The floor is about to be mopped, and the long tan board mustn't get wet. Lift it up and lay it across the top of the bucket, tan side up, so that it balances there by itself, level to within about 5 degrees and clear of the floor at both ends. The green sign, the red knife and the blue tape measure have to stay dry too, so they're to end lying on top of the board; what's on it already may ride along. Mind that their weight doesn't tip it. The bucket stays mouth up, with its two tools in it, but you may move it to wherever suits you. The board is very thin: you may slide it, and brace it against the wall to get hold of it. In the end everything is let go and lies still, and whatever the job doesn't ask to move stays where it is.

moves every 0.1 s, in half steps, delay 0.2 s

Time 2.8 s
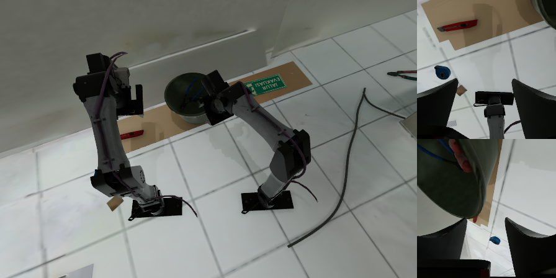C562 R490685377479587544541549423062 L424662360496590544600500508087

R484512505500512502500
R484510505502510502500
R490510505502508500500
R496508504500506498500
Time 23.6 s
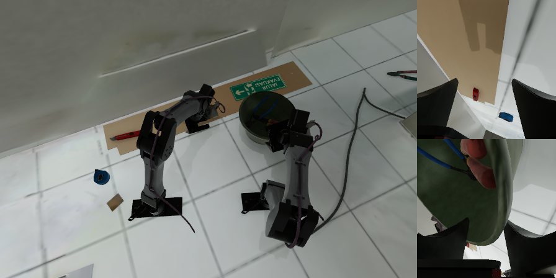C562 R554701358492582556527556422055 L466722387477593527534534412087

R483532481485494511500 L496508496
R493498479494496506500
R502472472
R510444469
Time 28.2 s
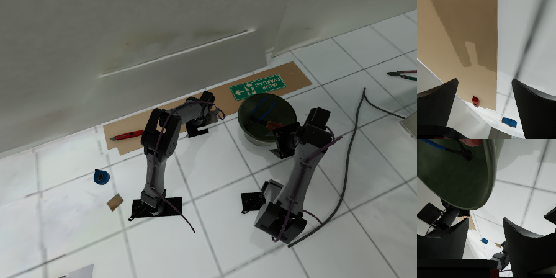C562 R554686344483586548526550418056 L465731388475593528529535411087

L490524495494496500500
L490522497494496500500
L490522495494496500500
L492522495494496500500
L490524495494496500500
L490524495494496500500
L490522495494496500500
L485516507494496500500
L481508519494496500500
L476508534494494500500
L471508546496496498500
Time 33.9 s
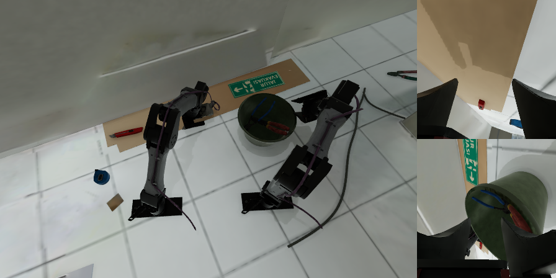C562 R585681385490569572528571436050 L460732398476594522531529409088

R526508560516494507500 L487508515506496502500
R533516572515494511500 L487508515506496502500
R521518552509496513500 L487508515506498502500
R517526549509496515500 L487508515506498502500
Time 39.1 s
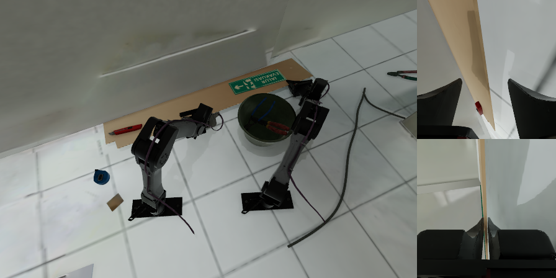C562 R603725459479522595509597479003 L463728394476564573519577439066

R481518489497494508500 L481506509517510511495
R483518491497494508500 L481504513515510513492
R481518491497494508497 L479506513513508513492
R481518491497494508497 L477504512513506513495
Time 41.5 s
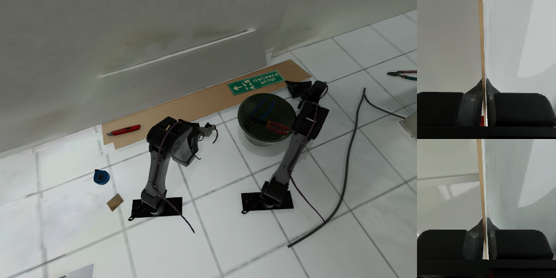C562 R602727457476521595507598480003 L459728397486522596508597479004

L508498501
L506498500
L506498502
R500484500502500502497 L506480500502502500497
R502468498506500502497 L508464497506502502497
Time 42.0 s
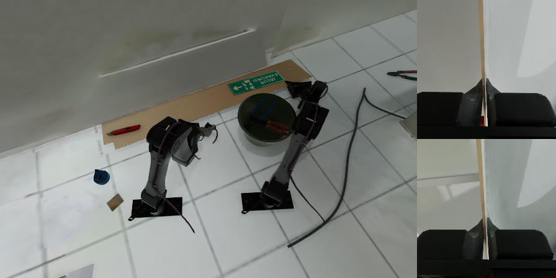C562 R602727457476521595507598480003 L459728397486522596508597478004

R502440494510500505497 L506436494512502503497
R505412490514500507497 L507412492518500505497
R509388491518500507497 L508388495524500508497
R515362493522500507497 L512374499530498508497
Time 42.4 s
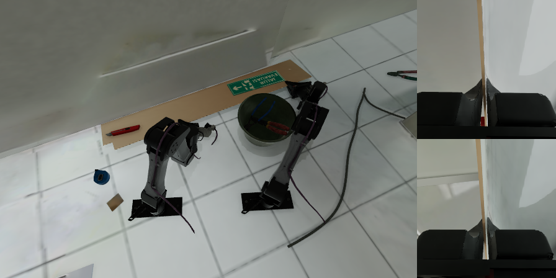C562 R601726456475519595505598481003 L459725396487524596507597477004

R517336493526500506497 L516366499530498506498
R518340497526500502497 L516390501526498504498
R516346499526500500497 L516414503524498500498
R514356503524498496497 L514438503520496495498
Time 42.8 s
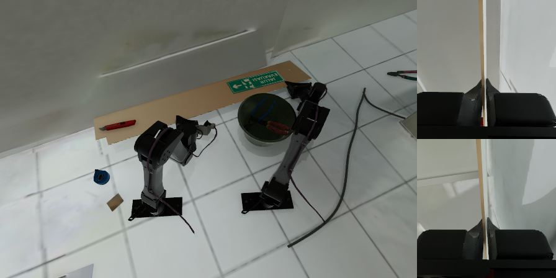C562 R601724455475518595499598481003 L459714395487518597500598481003

R516336499526498498497 L514416501522496498498
R514338499526498498497 L514416501522496498498
R514340501526498496497 L514420501522496498498
R516348499526500496497 L512434503520496495498
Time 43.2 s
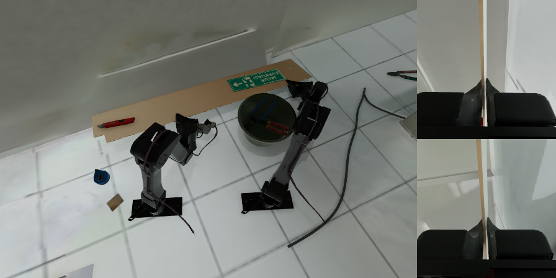C562 R601721455475517595499598482003 L459711395487517598500599483003

R516332497526500498497 L512412503520498497498
R516336497524500498497 L512414503520498497498
R516334499526500496497 L514418503522498496498
R516342499526500494497 L514432505522496496498
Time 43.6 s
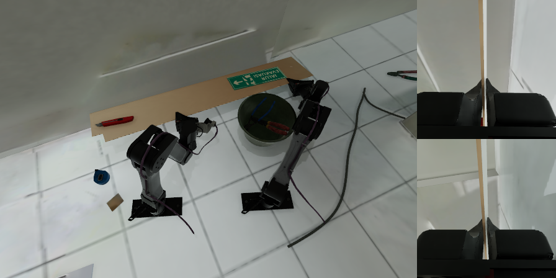C562 R601718455475516596498599483003 L459707394487516598499599483003

R516358499524500496497 L512440505520496495498
R516332497526500496497 L514412505520496497498
R516332497526500498497 L514412505520496497498
R516342499524500496497 L512420507520496497498
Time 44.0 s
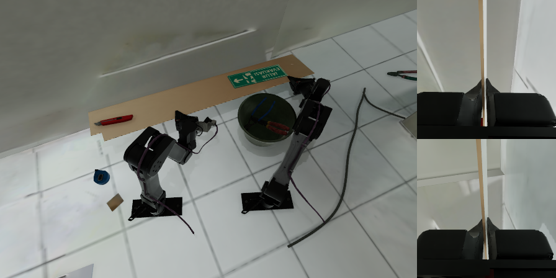C562 R601713455475514596498599485003 L459703394487514598499599486003

R516334497524500496497 L509410509520496497498
R514356497522500498497 L509422509516496497498
R512330497524500498497 L508396507518496497498
R514334499524500496497 L508408507518496497498
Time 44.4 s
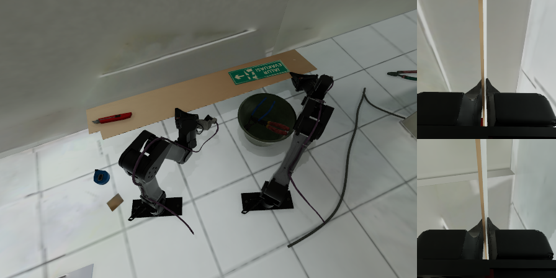C562 R601708455475512596497599487003 L460699394487512598498599487003

R514342499524500496497 L508420507518496495498
R514354499524500494497 L507438509518496495498
R514342495524500496497 L510416507518496497498
R514344495522500496497 L510418507516496497498
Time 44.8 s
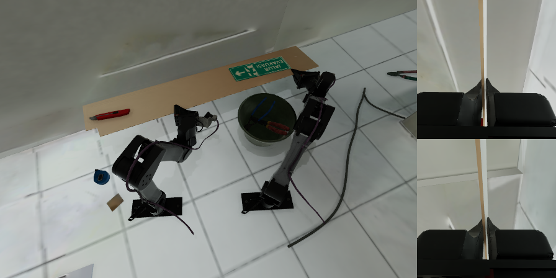C562 R601703455475511596497599488003 L460694394487511599498599489003

R514346495524500496497 L508422507518496495498
R514350495526500494497 L508434507518496495498
R517332491526500494497 L508412505518496495498
R517338491524500494497 L508414505518496495498
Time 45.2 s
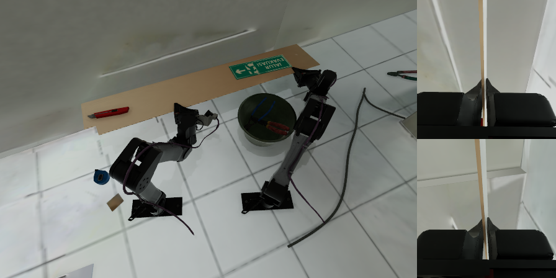C562 R602700455475511596496599488004 L460690394487510599497599489003

R515338491526500494497 L508418505518496495498
R515346491527500492497 L508434505518496495498
R534352470524502494497 L522430496516498495498
R532360472522502494497 L520434495516498495498
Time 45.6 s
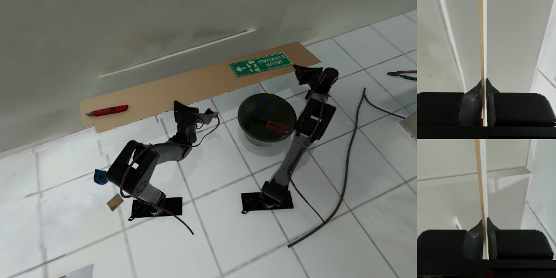C562 R602696455475509596496599489004 L461687394487509599497600490003

R526362474522502494497 L516436497516498495498
R537360460522504494497 L523432492516498495498
R541366453520504495497 L527432486514498497498
R557378436520506495497 L540438479514500497498
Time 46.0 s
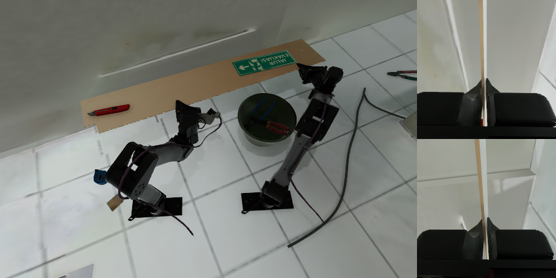C562 R605691453476507597496600491004 L463684392489508599498600492003

R565390426518506495497 L546448475514500497498
R570402421516508495497 L548458473512500497498
R550406437516506495497 L533462480510498497498
R546410439516504495497 L531464480510498497498
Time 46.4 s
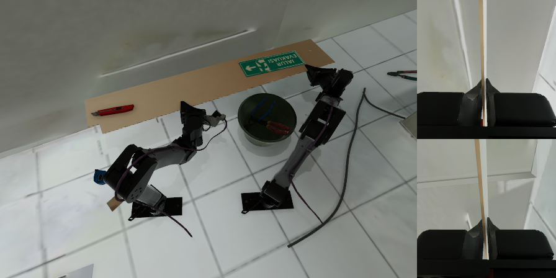C562 R615688444479506598495600493004 L471682388493506600497600494003

R549412435514504495497 L534468476510498497498
R559414424515506493497 L542470471510498497498
R546410437515504493497 L532472478510496495498
R546416437515504493497 L533478480508496495498
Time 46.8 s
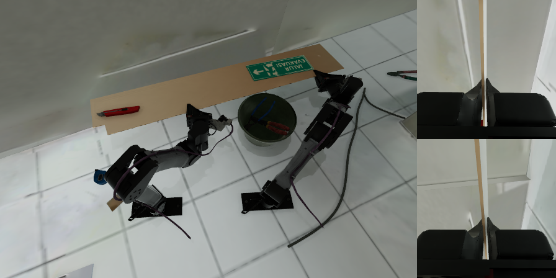C562 R623689436482505598494600494004 L478681384496505600496600495003

R549424433513504493497 L534482478506496496498
R557430424513506493497 L542486473506496496498
R544424437513504491497 L531484480506496494498
R544422437513504491497 L533482482506496494498
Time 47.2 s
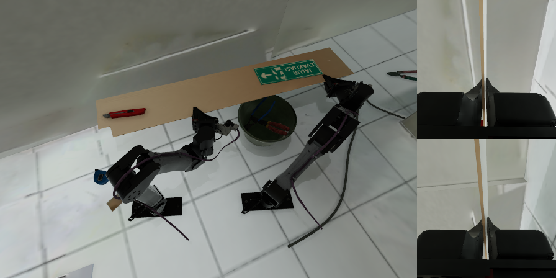C562 R630689428485504599494600495004 L484681380500504600496600496003

R549422431513506491497 L536482478506494494498
R557424422511506491497 L544484475506494494498
R542424437511504491497 L533482482506494494498
R542422437511504491497 L533482482506494494498
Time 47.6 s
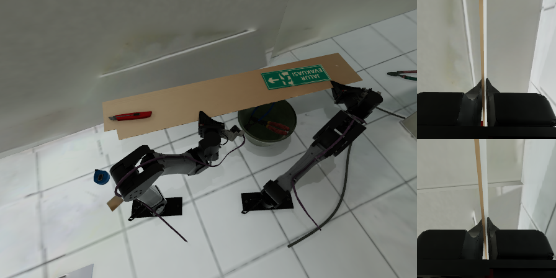C562 R639689419488503599494600496004 L491683375503504600496600496003

R545426433511504491497 L533484480506492494498
R556432422511506491497 L542484475504494494498
R538432438509504493497 L533482482504492496498
R540438437509504493497 L533484482504492496498
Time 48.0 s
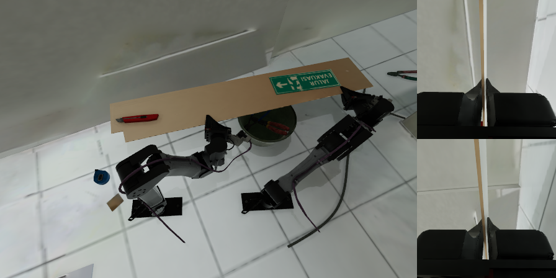C562 R647688410491502600494600497004 L498683371507503600497600497003

R543440435509504493497 L533488480504492496498
R551444425507504492497 L544490473504494496498
R538446440507502492496 L533488482504492496498
R542448441507500492496 L535490480502492496498
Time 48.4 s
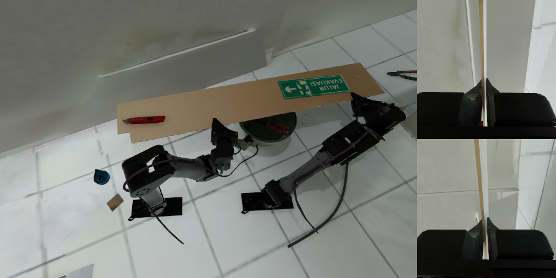C562 R655688401496501600494600499004 L504684367510502599497600498003

R544452443507500492496 L538490479502492496498
R548454437507500492496 L544492475502494496498
R542462445504498494496 L537494481502494498498
R535468450504498494496 L531494484502494498498
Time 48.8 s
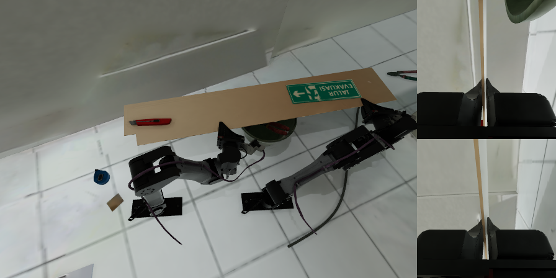C562 R662686392500500600495600500004 L510684363512502599498600498003

R529466460504496494496 L527494486502494498498
R527464462504496494496 L525492488502494498498
R527464462504496494496 L523492490502494498498
R523462463504496494496 L521492491502494498498
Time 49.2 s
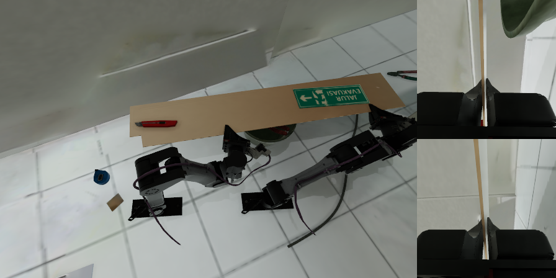C562 R667687387502500600495600500004 L515685361514502599497600498003

R518462467504496494496 L519492491502492498498
R516464469504496494496 L517492493502492498498
R516464471502496494496 L514492495502492498498
R516464471502496494496 L514492495502492498498
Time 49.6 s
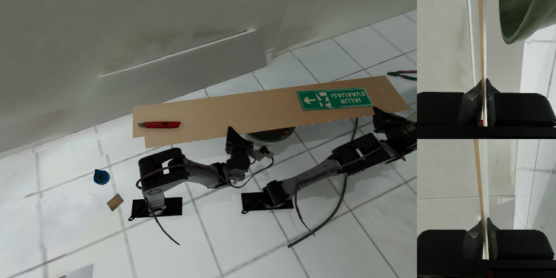C562 R670687383503500600495600501004 L518685359515502599497600498003

R516464471502496494496 L514492495502494498498
R512466475502496494496 L510492495502492498498
R507466478502494494496 L508492499502492498498
R505466482502494494496 L506492498502492498498
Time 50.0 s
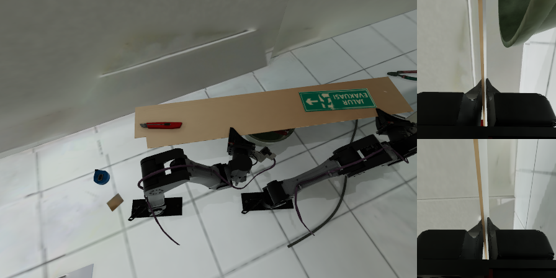C562 R672687381504500600495600500004 L519685358515502599498600498003

R505466484504494494496 L506490500502492498498
R505468484502494494496 L504492500502492498498
R505468484502494494496 L504492500502492498498
R501470484502494494496 L500492500502492500498
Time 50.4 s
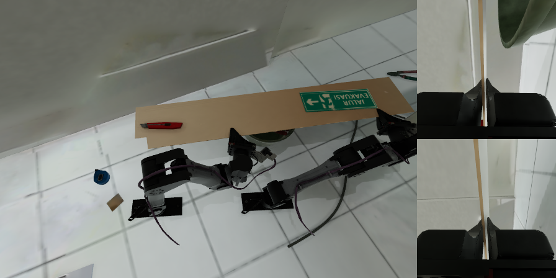C562 R672687381503499600496600501004 L520685358515502599498600498003

R495480488502494496496 L496492502502492500498
R490488493500494498496 L492496503502492502498
R488492497500494498496 L490498503500494502498
R488492499500494498496 L492500503
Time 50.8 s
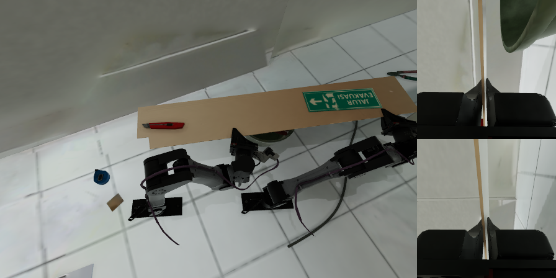C562 R674684379504498600497600502004 L521684358514501599499600499003

R490492499 L494500504
R492492499 L496500502
R494492500
R496492500
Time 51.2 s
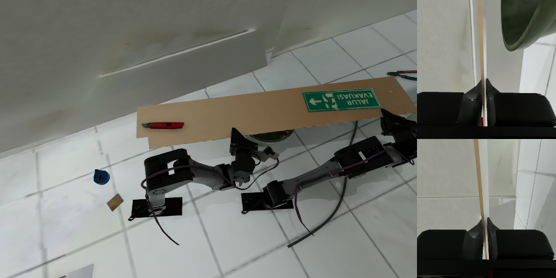C562 R673684379502498600497600502004 L521684358512501599499600499003

R496492500
R498492500
R498492500
R498492500
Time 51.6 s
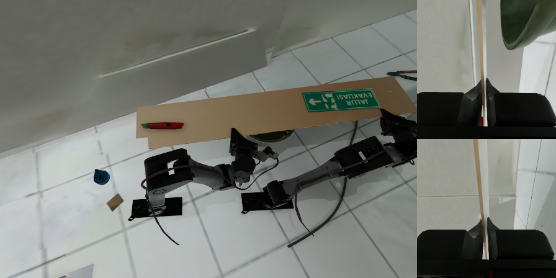C562 R673684379502498600497600502004 L520684358512501599498600499003

R498494500
R498494500
R498494500
R498494500
R498494500
R498494500
R498494500
R498494500
R498494500
R498494500
R498504500 L502508500
R498512500 L502516500
R498526500 L500530500
R498542500 L500544500
R498560502 L500562500
R498576504 L500572500
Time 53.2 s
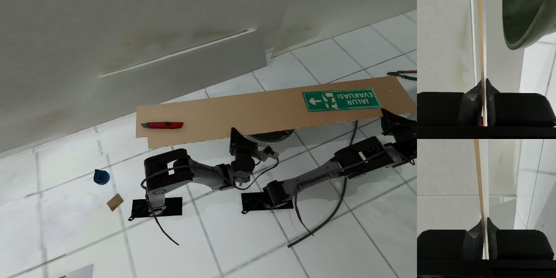C562 R673683379501497600499600503004 L520684358512500599500600500003

R498578504496500506497 L500560500498502506498
R500580504495500510497 L502548500497502508498
R500578504495500512540 L502536500497502508540
R500578504495500512540 L502534500497504508540
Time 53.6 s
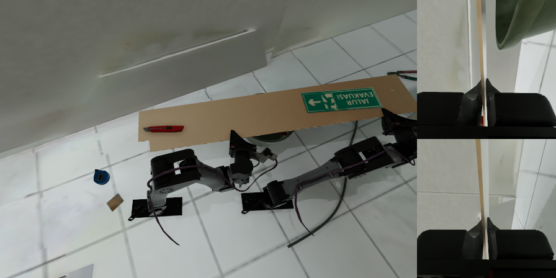C562 R673682378501496600503600504004 L520689358511499599502600500003

R512578507495508510528 L498532500498502504529
R525576510498516506500 L490530499
R531568512498518502500 L484530499496494496500
R531556512500518500500 L484526499496494496500
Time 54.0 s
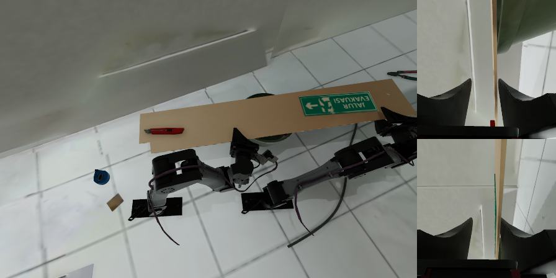C562 R668685378493497600497600502044 L522690358516500599496600501044

R528532508500518498500 L486514499498494494500
R528514504500518496500 L488508499498494496500
R523508482498520496500 L487504487496494498500
R517504463496520498500 L486502475494496498500
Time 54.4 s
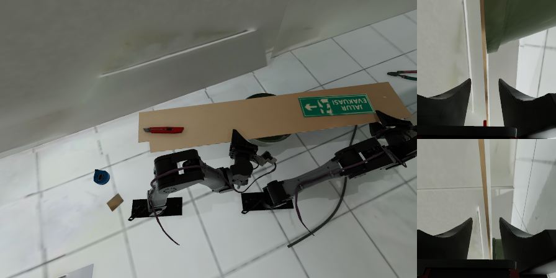C562 R669691379495498600497600502044 L521693358515501599497600500044

R506496436492522497500 L481496463492496495500
R508466412493524489500 L483482451493498489500
R509446424495520482500 L487470463497498482500
R506442438493518479540 L486470465497496480500
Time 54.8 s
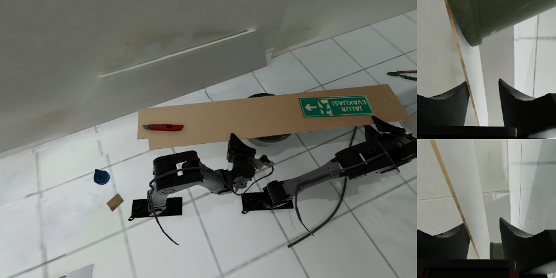C562 R669699373504504600488599497044 L519697353513507599490599494044

R497452452489516485540 L483478463495496486500
R491450459487516485524 L479474456495498484540
R488436465486516477500 L479464458496496474540
R492430465486516475500 L464444463498494464526
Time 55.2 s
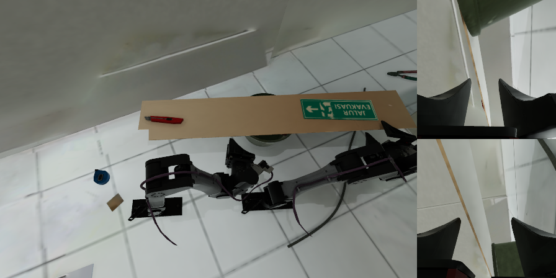C562 R669697365512511599486599491085 L517696348513511598490599490062

R494432468486516477500 L452428465499494452500
R496442472487514479500 L454424471501494452500
R494448474487514483500 L445428482501492454500
R492450471485516485500 L436434494501490458500
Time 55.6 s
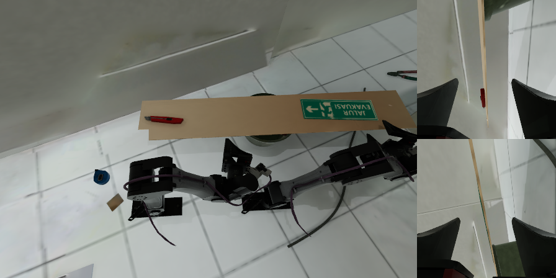C562 R667691362519519596489598483086 L512688342514511598505599488086

R492446469485516487500 L430434497501488460500
R492442469485516485500 L425438511501486460500
R494440468485516485500 L422448521499484462500
R492442467483516485500 L416456532498480466500
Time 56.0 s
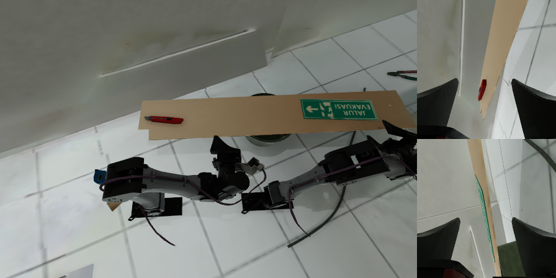C562 R664689359524527593487596475086 L503679341512509599524596488086

R496448472487514487500 L438466526498486472500
R501454480493510485500 L440474526498488474500
R505460484499506486500 L434480530496488476500
R503462486501504490500 L423478537496486474500
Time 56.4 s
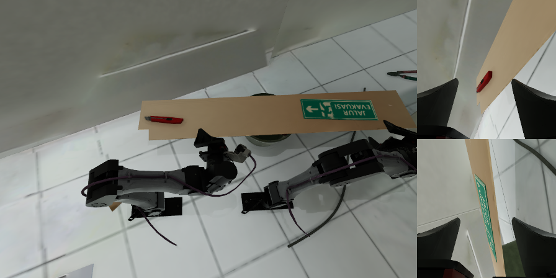C562 R663686356529534589487594468086 L491674346503509600538592491086

R501462488501504490500 L442480528496490476500
R501462488503504490500 L442486524496492476500
R499466490503502492500 L438490526496492476500
R498476496 L424486529496488470500
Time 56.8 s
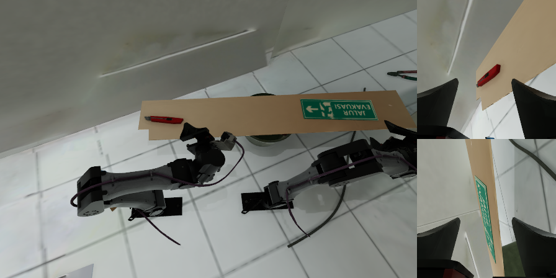C562 R663684355531534589489594468086 L480672351495511599547588492086

R498490500 L444490520498494478500
L445496516498494478500
L437500516496492478500
L425498517496488476500
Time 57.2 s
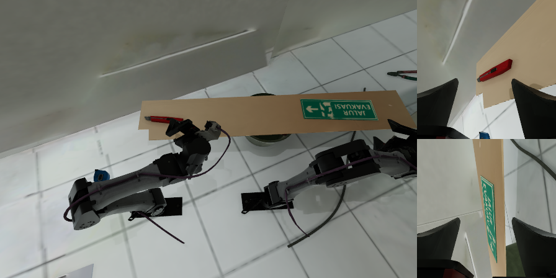C562 R663682355533533589492594468086 L468670356488514598559581496086

L425496513498488472500
L425500511500488470500
L435500506500490474500
L436504502500488474500
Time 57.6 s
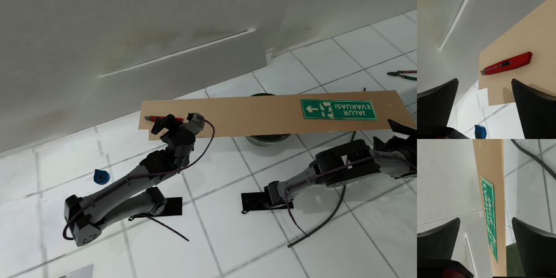C562 R663681355533533589491594468086 L453670358478518596569573502086

L432508497500488474500
L444506498502490478500
L444508492502488478500
L439510490502486476500
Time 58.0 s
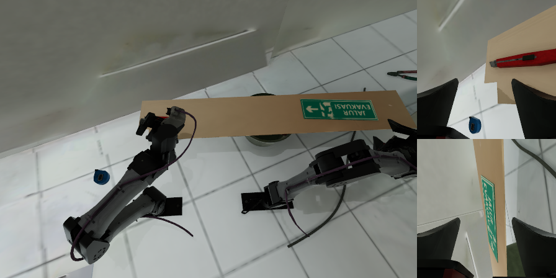C562 R663681355532533589491595469086 L440671358468521593576563512086

L451510491501488480500
L451510487504488478500
L445518482504486478500
L455514485503488482500
